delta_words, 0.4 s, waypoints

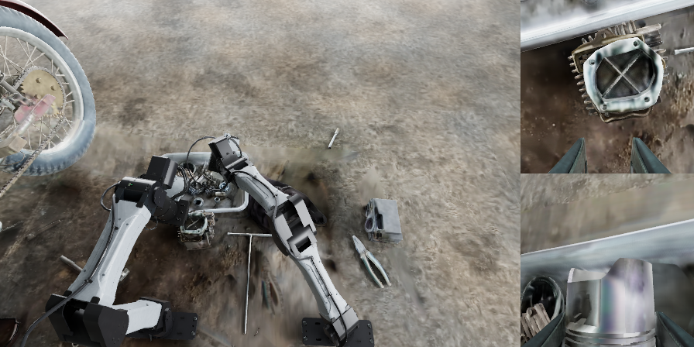R -154 871 628, -34 68 65, 91 42 2, 51. L -238 758 353, 4 97 23, 98 0 -19, 28. Camera 972, 0 84 55, 100 1 0

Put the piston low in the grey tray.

R right 3 down 47 near 4 tipnear 1 tipright 1 close 41 L right 0 open 1
